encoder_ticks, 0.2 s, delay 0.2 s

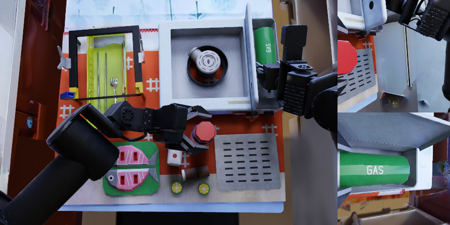R joints -14 -29 18 -96 -61 61 -35, 501 -243 87, 55 2 -84, 4 -100 0, 52. L joints -9 28 -41 -111 -1 23 -57, 311 -59 173, -7 -86 -50, -99 10 -3, 67. Camera 230 11 843, 19 2 -98, 1 -100 -2
1887,1716,2252,959,1349,2737,1647,52,1946,2366,1580,785,2041,2315,1403,67

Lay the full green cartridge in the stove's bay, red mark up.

1889,1721,2283,1002,1388,2691,1686,12,1950,2360,1573,826,2035,2276,1410,68
